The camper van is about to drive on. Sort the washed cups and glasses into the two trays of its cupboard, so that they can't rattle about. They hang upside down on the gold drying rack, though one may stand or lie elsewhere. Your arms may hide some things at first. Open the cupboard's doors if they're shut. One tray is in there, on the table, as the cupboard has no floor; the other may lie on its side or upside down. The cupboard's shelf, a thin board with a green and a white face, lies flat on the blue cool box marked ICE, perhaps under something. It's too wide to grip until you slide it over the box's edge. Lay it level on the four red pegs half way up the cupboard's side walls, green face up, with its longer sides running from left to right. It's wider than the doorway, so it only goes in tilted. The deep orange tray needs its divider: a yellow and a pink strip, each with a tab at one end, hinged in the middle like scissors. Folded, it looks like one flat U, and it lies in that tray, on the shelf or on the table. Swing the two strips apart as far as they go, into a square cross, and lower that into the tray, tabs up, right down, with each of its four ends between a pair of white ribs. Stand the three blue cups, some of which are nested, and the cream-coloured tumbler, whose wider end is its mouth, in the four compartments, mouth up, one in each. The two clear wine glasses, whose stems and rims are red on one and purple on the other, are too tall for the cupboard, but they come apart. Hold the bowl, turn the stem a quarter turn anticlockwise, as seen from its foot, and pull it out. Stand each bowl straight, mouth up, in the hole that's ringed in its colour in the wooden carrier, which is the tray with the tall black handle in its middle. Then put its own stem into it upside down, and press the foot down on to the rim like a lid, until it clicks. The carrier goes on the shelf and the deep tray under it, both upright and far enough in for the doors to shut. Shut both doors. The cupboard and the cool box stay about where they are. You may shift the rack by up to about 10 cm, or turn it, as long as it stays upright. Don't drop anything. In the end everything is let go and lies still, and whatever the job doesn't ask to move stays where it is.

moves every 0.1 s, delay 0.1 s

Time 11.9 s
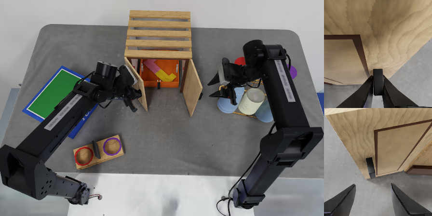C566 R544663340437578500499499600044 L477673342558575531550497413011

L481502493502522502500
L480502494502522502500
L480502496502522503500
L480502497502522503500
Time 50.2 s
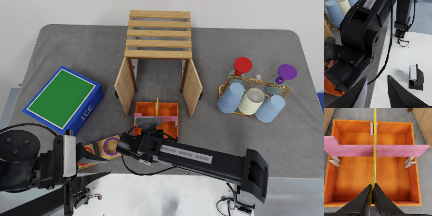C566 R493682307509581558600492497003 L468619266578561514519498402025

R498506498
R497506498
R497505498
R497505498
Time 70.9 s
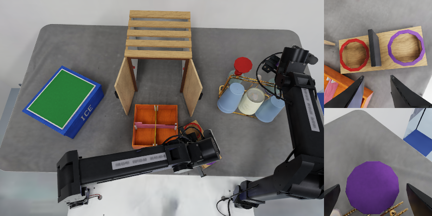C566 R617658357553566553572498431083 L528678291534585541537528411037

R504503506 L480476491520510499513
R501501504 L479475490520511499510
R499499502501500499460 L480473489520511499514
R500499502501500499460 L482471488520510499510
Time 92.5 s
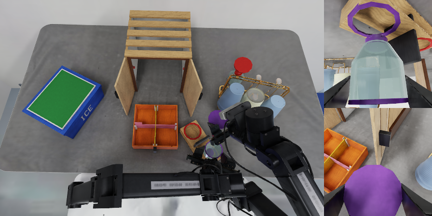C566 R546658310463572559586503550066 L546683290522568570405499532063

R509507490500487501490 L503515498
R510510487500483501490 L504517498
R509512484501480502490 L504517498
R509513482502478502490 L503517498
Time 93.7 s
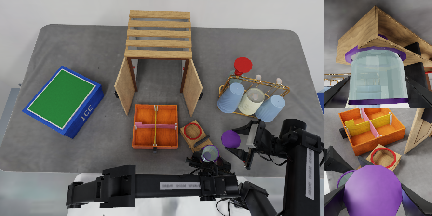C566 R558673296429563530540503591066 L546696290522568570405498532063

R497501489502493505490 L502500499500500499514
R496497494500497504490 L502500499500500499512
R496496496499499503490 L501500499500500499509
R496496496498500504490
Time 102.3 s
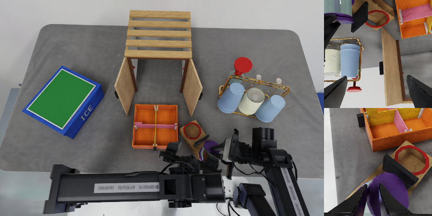C566 R544686289429567522529499596014 L524655287522568570405498532074

R505510498498501496500
R505510498498501495500
R506510498498501495500
R506510498498501495500
R506510498498501495500
R506510498498501495500
R506510498498501495500
R506510498498501495500
R506510498498501495500
R506510498498501495500
R506510498497501495500
R506510498497501495500
R506510498498502495500
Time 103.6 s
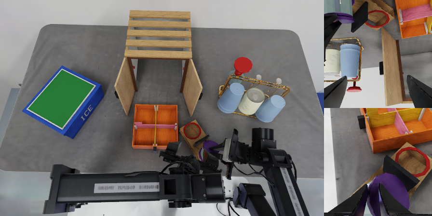C566 R544686289429566522529499596014 L524655287522568570405498532074

R506510498498502495500
R506510498498501495500
R506510498497501495500
R507503500497502495500
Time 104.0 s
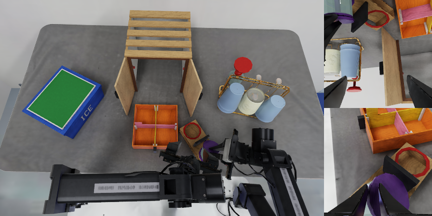C566 R544686289429566522528498596014 L524655287522568570405498532074

R507497501498502495500
R509488508498505496500
R509480516499508498500
R510477525500511500514
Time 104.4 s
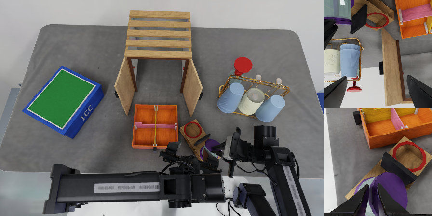C566 R547682292434570525534499594009 L524655287522568570405498532074

R511479529500513500508
R510484526500511500500
R511484527501512500513
R513484530500513500515
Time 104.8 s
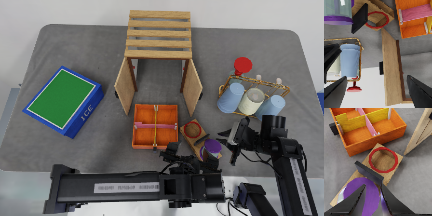C566 R551676302439571535548498588024 L524655287522568570405498532074

R513483531501513500509
R513484531501513500521
R514483532501514500520
R514483531501514500511
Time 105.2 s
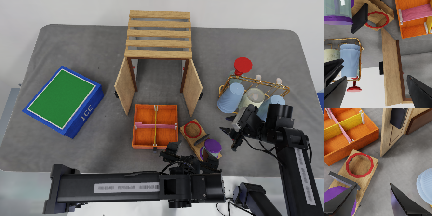C566 R557670314446571545562498579050 L524655287522568570405498532074

R515483531501514501520
R516483533501514501519
R515484532502513500510
R515484531502513500513
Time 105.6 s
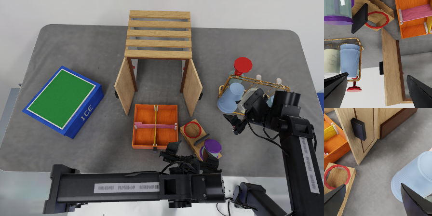C566 R562665324454571553573497568069 L524655287522568570405498532074

R516483532502514501512
R515484531502513501507
R516484531502514501500
R516484532502515501500
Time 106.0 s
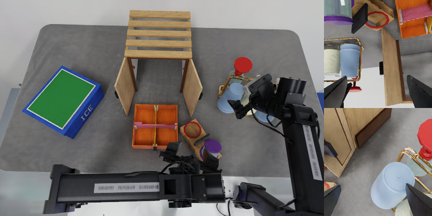C566 R568659337464570561585496553081 L524655287522568570405498532074

R515485531502513501500
R514486528502512501500
R512488524502510500500
R510489520503509500500
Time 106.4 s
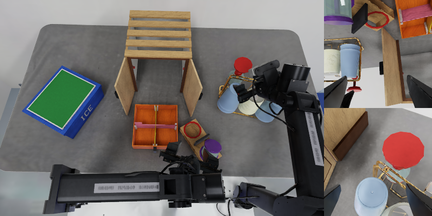C566 R574654347474569567592496539081 L524655287522568570405498532074

R508491517502507500500
R506493513502505501500
R505495511502504501500
R504495510502504500500
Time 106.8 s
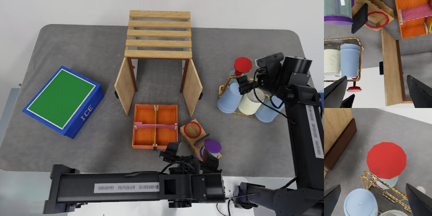C566 R576652351479569570594496533081 L524655287522568570405498532074

R505494510502504500500
R504494510501504500500
R504495510501503500500
R504496509501503500500
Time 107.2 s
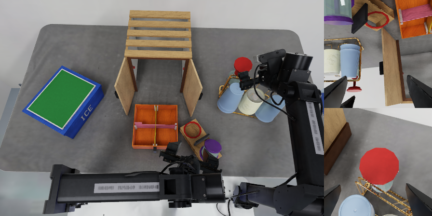C566 R578651354482568571596495528081 L524655287522568570405498532074

R503497506
R501497504
R501498503
R500499503
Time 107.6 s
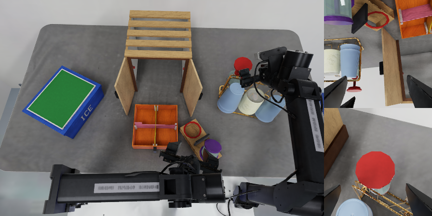C566 R579650355483568572596495527081 L524655287522568570405498532074

R500499502
R500499502
R500499502
R500499502
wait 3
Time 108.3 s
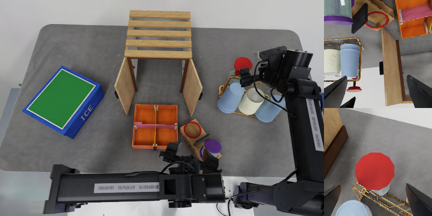C566 R579650356484568572596495527081 L524655287522568570405498532074

hold
R499504505500501500500 L489499495499502496500
R497508510500502499500 L479499489498504493500
R496511513500503499500 L473495485497506491500
R497512513 L472495484496507490500
R498511512501502499500 L473496486496507491500
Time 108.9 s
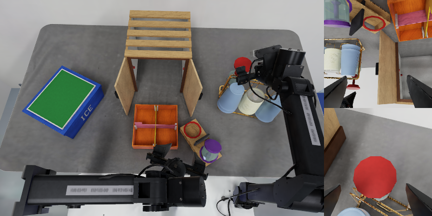C566 R577654360486568572597494524081 L512654284533568566408508537074

R499510511 L473493488496507491500
R498509511 L471491490495508491500
R499509511500501500500 L469489490495508490500
R499507507 L480493493497506493500
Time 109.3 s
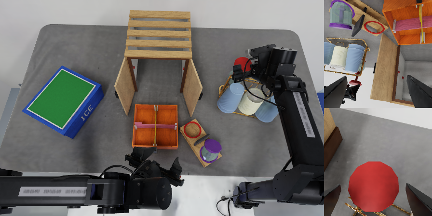C566 R577657364487567573597493523081 L501650280545567559412520543074

R500505505 L482490495496506493506
R499504505 L477486495495506492506
R499506506 L471480493494507490500
R499504504 L482490495496505494500
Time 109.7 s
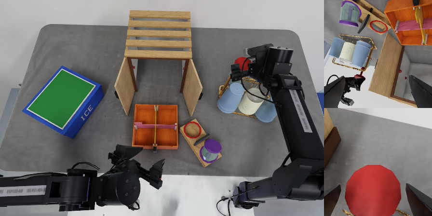C566 R576659366487567573597493523081 L490644279558564551419534548079

R500502502 L486487494496506493500
R500500500 L483479493494507490500
L483476492494507489500
R501500500500500500460 L489474492494508487500
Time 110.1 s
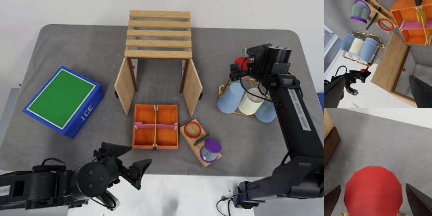C566 R576660367488567573597493523081 L483636277568559543428547551079

R501500500500500500460 L493471492493510485500
R500500500500500500473 L500471494493511482505
R500500500500500500476 L506472495494511480505
R500500500500500500476 L510479497496511480500
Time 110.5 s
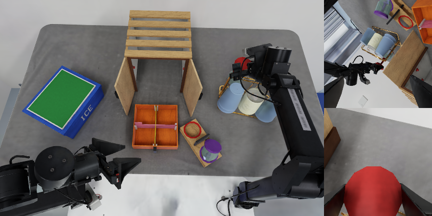C566 R576660367488567573597493523066 L481627276583547531444565551084

R500500500500500500476 L511483498497510480500
R500493500 L511487498498509483500
R500486500 L510488498498507486500
R500475500 L506492498499504491500
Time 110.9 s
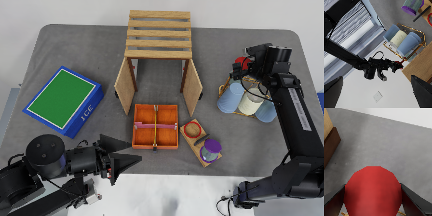C566 R576658367488568573597494523066 L484623277593531521463576553084

R500469501 L503494498499502496500
R500466502 L501496499
R499467502499500501490 L500498500
R495469504499500505490
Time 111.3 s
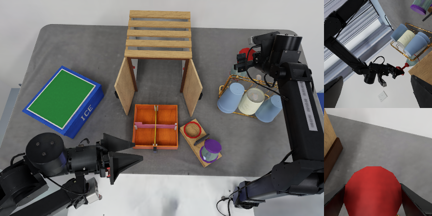C566 R576646368488567573597493523066 L485622277594528519466577554084

R491472505500500508490
R484476505500500513490
R479477504500500517490
R476477499499499521490
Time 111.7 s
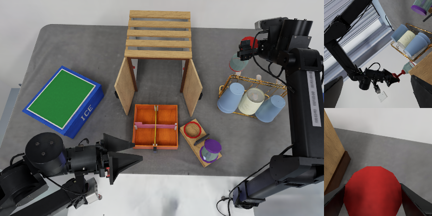C566 R572634371480564574598506521066 L485622276594528519467578553084

R477477493498498522490
R480477485497498522490
R482478480496498522490
R483476474495498521490
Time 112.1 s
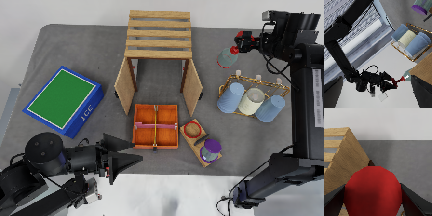C566 R565627367463559572592533521066 L485622276594527519467578553084

R484474471495498521490
R484476468494497521490
R484478467493497521490
R481482465491496520490
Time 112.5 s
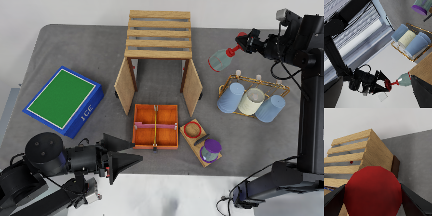C566 R560618356448552568580557519066 L485622276594527519467578553084

R478483465490496519490
R484489476493497513490
R482493476493497512490
R477496472492496513490
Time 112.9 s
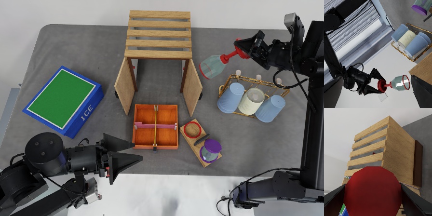C566 R555614348438548562569571514066 L485622276594527519467578553084

R478494474494495512490
R477495474494495511490
R475500473492495511490
R475499473492495511490
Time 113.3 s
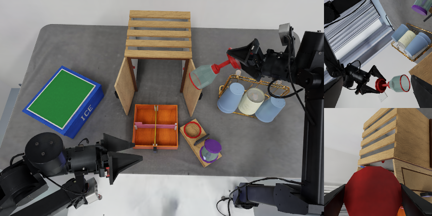C566 R545615337429545554557582506066 L485622276594527519467578553084

R476499473492495511490
R475501471491494511490
R476501473491494510490
R477501472491494510490
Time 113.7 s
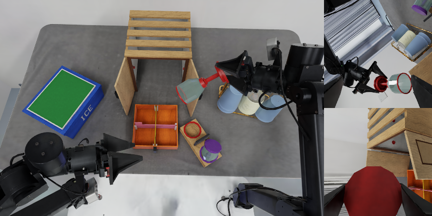C566 R537616328421542544546589498066 L485622276594527519467578553084

R476502470490493510490
R478500472492493509490
R479500471491493509490
R479501470490493509490
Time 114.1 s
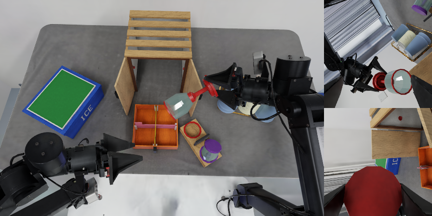C566 R529618319415539535538592490066 L485622276594527519467578553084

R482500473491493508490
R485499476492494507490
R487499478493494506490
R488498480494494506490
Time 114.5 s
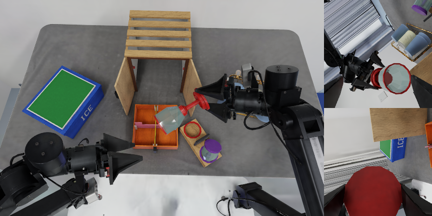C566 R523620310410536525531593481066 L485622276594527519467578553084

R490497483495495505490
R492496487497496504490
R494496489498496504490
R495497489498496504490
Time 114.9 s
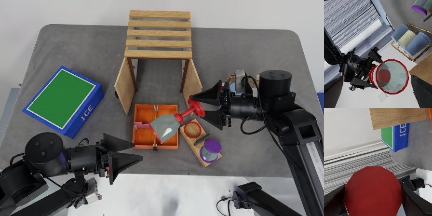C566 R520621306407533519528593475066 L485622276594527519467578553084

R495497489498496504490
R495497489498496503490
R495497489499497503490
R495497489499497503490
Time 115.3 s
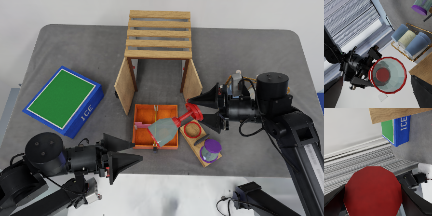C566 R518622303406531515527592472066 L485622276594527519467578553084

R497496493500497503490
R499496496
R499496496
R499496496
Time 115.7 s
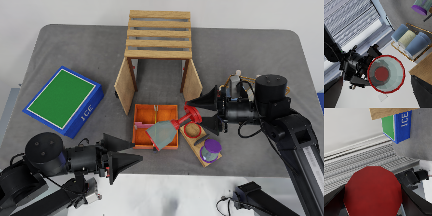C566 R517622302406530514526592472066 L485622276594527519467578553084

R499496496
R499496496
R500497497
R500498498
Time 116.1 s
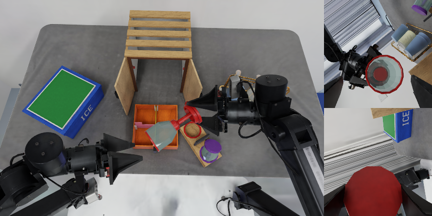C566 R517621301405529513525593472066 L485622276594527519467578553084

hold
hold
hold
L507502504501500499500
L513504508502500498500
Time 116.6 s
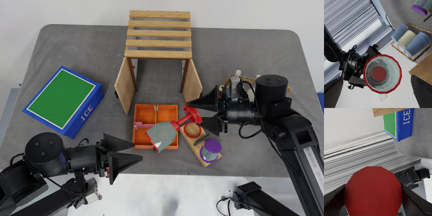C566 R517621301405529513525593473066 L485622276595527518467578554084

L519505513502500497500
L521503514502499497500
L515501510502499497500
L512499509502499498500
